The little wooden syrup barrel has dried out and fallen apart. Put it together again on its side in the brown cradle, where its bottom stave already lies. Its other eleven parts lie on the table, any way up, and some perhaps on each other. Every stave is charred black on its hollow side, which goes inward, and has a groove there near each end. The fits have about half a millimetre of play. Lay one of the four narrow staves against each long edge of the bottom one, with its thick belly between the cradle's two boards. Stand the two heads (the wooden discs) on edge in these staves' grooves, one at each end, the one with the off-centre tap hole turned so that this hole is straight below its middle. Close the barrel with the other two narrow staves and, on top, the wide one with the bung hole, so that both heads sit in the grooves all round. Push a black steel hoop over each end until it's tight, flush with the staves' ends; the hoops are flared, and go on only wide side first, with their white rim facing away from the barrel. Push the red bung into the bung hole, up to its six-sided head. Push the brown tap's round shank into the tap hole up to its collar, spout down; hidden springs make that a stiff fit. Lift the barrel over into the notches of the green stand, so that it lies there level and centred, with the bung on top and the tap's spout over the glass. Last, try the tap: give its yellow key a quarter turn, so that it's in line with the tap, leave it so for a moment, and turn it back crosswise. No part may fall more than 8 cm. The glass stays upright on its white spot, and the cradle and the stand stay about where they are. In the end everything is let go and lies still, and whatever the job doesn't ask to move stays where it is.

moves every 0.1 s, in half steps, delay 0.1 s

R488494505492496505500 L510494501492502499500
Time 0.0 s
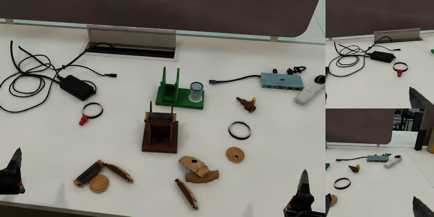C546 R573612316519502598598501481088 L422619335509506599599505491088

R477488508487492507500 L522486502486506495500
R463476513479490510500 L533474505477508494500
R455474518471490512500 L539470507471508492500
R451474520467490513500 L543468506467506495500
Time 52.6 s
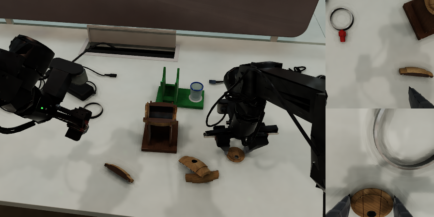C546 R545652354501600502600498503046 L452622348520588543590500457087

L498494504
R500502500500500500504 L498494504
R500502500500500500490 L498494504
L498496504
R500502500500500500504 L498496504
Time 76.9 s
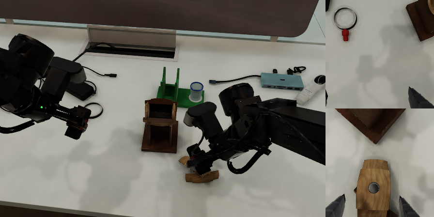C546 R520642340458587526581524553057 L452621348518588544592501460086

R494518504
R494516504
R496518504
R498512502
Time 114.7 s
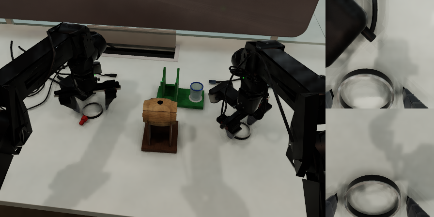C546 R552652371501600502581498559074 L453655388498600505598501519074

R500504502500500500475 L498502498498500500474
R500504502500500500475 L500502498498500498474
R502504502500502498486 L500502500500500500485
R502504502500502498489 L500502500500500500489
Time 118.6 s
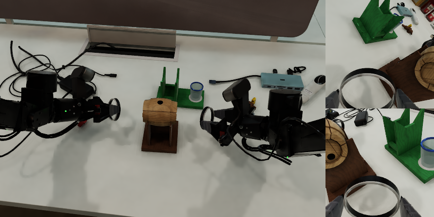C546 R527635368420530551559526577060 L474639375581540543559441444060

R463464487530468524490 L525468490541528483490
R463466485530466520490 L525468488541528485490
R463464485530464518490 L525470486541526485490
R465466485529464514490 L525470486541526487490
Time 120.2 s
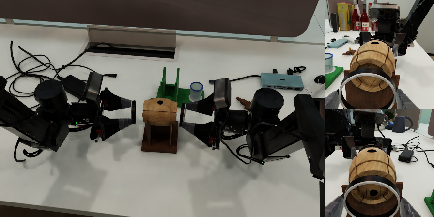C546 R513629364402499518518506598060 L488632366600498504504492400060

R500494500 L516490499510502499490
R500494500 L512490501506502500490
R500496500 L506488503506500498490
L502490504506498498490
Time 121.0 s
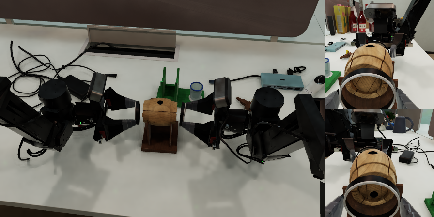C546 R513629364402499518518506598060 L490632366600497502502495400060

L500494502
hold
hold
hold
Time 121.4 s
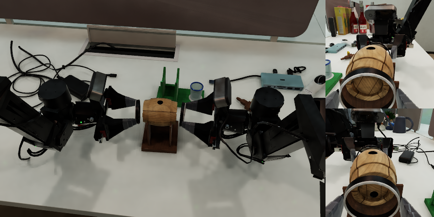C546 R513629364402499518518506598060 L490631366600497503503497400060

hold
R498498500 L502498500
R494498500502502500490 L506498500
R492500501 L508498499
R490500501 L510500499
R490502501 L510500501
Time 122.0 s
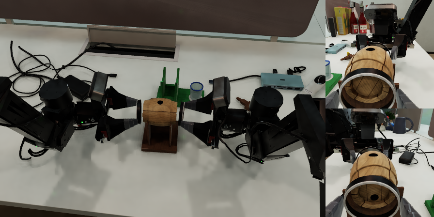C546 R512628364402499518518505598060 L491631366600496503503497400060

R490502501 L510500501
R492502503500504500490 L508502501500498500490
R494502504 L504502502
R499502506500506502490 L502502504500496500490
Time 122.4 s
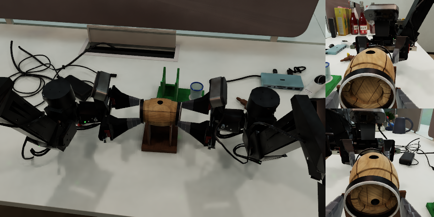C546 R510628364402498519519505598060 L493631366600496503503497400060

R499502506 L502502506
R496504504 L504502504
R495506506 L508502501502498500490
R492504505 L508502499
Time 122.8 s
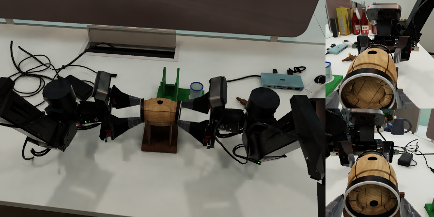C546 R510628364402498520520505598060 L493631366600496505505496400060

R490504503 L510502499
R490504503500498500490 L508502499502506502490
R492504505500492500490 L506502500502510502490
R492506503500488500490 L504502500502514502490
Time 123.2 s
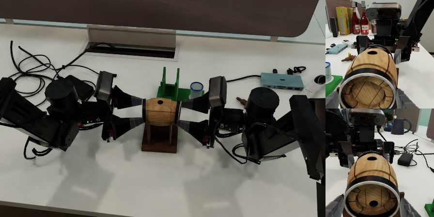C546 R510628365402498519518505598060 L494631367600497504504496400060

R492506501498488500490 L502502498502516502490
R492506501498490498490 L500502498502514502490
R492506501498492498490 L500502498502510500490
R494506500 L500502498502506500490
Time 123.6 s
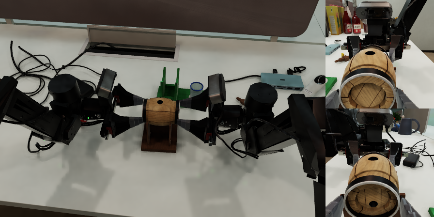C546 R510628365401498512512505599060 L494631366600497496496497400060

R494506499
R494506499
R494506499
R494506499
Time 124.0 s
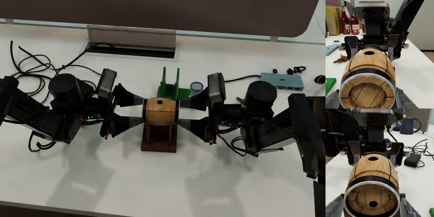C546 R510628365401498511510505599060 L494631366600497495494497400060

R494506499
R494506499
R496504498
R498504498
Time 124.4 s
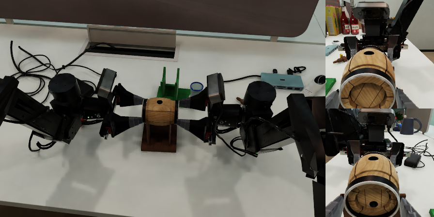C546 R509628365401498511510505599060 L494631366600497494494497400060

R506500498
R506500500
R506502498
R502500498
hold
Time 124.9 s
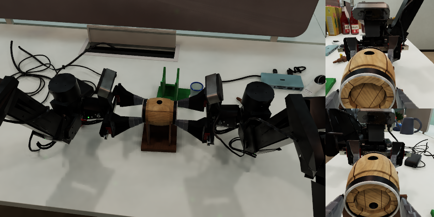C546 R509628365401498510510505599060 L494631366600497494494497400060

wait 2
R483500493500496500490 L511498493500502500490
R469500489500494500490 L523496486500506500490
R469500489 L521496486
R466500483500492500490 L526498480500506500490
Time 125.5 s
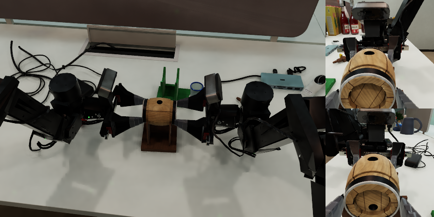C546 R508628365401498510510505599060 L495631366600497494494497400060

R458500477500490500490 L534498473502508500490
R460500477500490500490 L532498475502508500490
R460500479500490500490 L532498475500508500490
R460500479498490500490 L532498475500508500490
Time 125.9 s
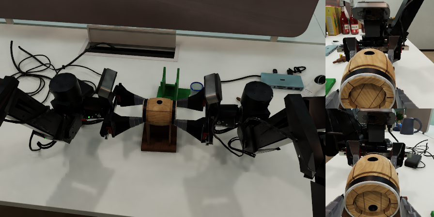C546 R508628365401498510510505599060 L495631366600497494494498400060

R460500479498490500490 L532498475500508500490
R468500483498492500490 L526498480500506500490
R475500486500494500490 L521498484
R479500490 L517498487
R483500491498496500490 L513498491500502500490
R485500491 L513498491
R489500493 L509498493
R494500497500498500490 L506498496
R498500498 L502498498500500500490
L504498498
R496500498 L504498498
R496500498 L504498498
R496500498 L504498498
R496500498 L504498498
R496500498 L504498498
L504498498
R498500498
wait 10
R498500498500500500515 L502498500500500500515
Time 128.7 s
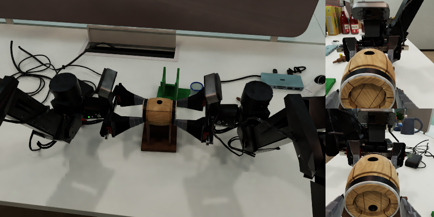C546 R508628365400498510510505599060 L495631366600498494494497400060

R500500500500500500516 L500498500500500500515
R502500502500502500511 L498498500500500500511
R503500508 L496498504
R509500509 L491498507
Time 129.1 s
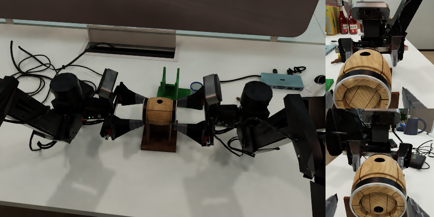C546 R508628364400498507507504600074 L495631366600498493493497400073

R517500509 L483500507
R535498507498508500500 L465500509
R551498506498510500500 L447500510500496500500
R558492501494518499500 L439502515492488503500
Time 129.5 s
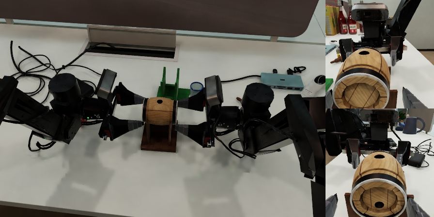C546 R508629364400498508508505600074 L494631365600498492492497400073

R556484497490524499500 L443502517486482503500
R546482494484532497500 L453506520478476506500
R540486493478536498500 L460508525475470508500
R536486495477536494500 L462510527471468510500
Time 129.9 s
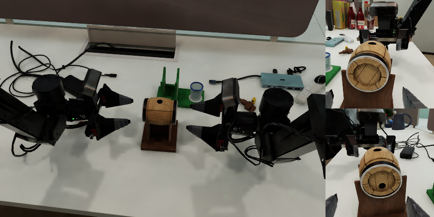C546 R517627361402500520520513597074 L486631366600500500500489401073

R536488495475536492500 L462512525471468512500
R538492493475536490500 L462516523473468514500
R537494491475536488500 L460516523473468516500
R537496491475534486514 L460516523473468518460
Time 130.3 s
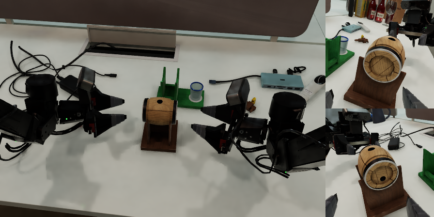C546 R521624358409511541542528586074 L481633369597511520522471407073

R537496489475534484514 L460516523474470520460
R539498487474534480508 L460518521474472522473
R539498487474532478500 L459518519474472524492
R537500485474530478500 L460516521474474526500
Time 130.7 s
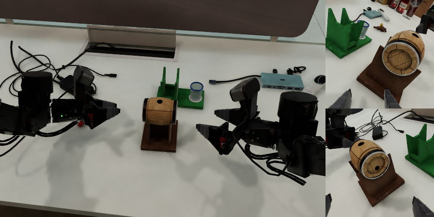C546 R525621355421527554561535571087 L476635371590528532542460418034

R537502483474530476500 L461516519474474526500
R537500483476528474500 L461518517474476528500
R537498485476526474500 L461516515474478528500
R539498483476526472500 L459516515476480530500
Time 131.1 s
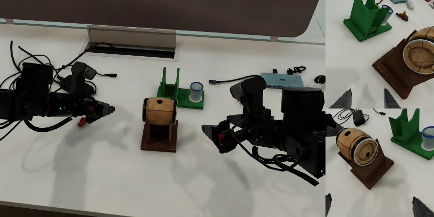C546 R530620351436547560576534555087 L471637374579549538560457432034

R539498481475524470500 L461516513477482532500
R538496479477524468500 L461514511477484532500
R538496479477522468500 L461516511475484532500
R538496479477520468500 L459522509473486534500
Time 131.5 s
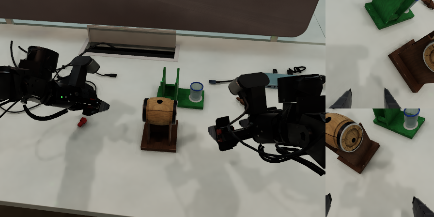C546 R534619348454566559588526540087 L466638375563568537574462444034

R540496477477520466500 L458524507473486536500
R540496477479518466500 L458522507475488536500
R540494477479518466500 L458522507475490536500
R537496481482516471500 L456520506473492536500
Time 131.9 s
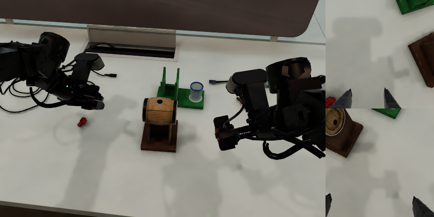C546 R538617344475581553595510529087 L460640377544585529584473454034

R531500481484512475500 L456520504473494536500
R523502490491508485500 L456520502473494536500
R518500497497506492500 L458518501477496534500
R514498501 L466514499482496524500
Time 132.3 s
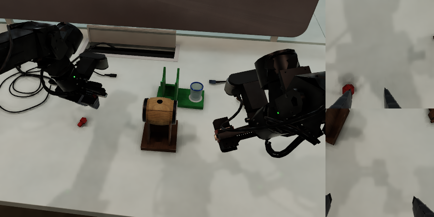C546 R541617341487587547597501525087 L455641378523596517590486458034

R512498503 L468512499484498521500
R512498501 L468512501484498521500
R512498501 L468514501484498523500
R510498501 L468512499484498521500
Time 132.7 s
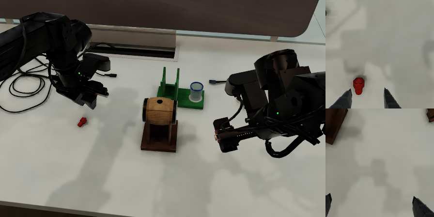C546 R541617341488587547597500524087 L452642378509599509591495458034

R506498501 L468510499484500521500
L472510496487498515500
L475510494491498507500
L482506498496496502500
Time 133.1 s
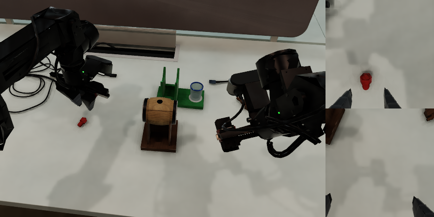C546 R542617341489587547597499523087 L449643378499600502590501457034

L482504501
L482504501
L484502503
L486502503
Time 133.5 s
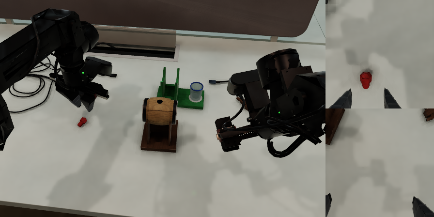C546 R542617341489587547597499523087 L449643378499600501590501457034

L492502501
hold
hold
hold
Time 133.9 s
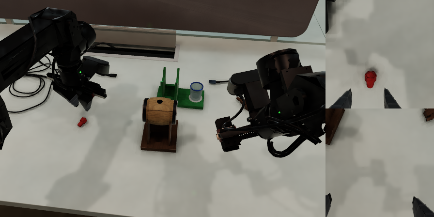C546 R542617341489587547597499523087 L447643378499600501591502458034

L498510496498504500500
L498520494498508500500
L498526496500512500500
L498524498504514500500
L500518500504512500500
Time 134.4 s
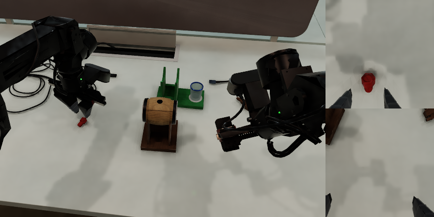C546 R542617341489587547597499523087 L446648376498600498589501454034

L500514504504508500500
L500512506504506498500
L502512504
L502510506
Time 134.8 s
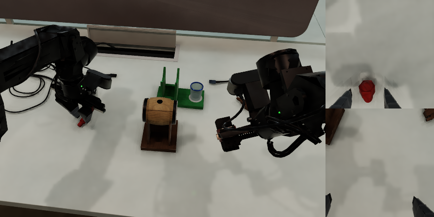C546 R542617341489587547597499523087 L446652375498600499587501450034

L500504506
L500504504
L500510502
L500506504
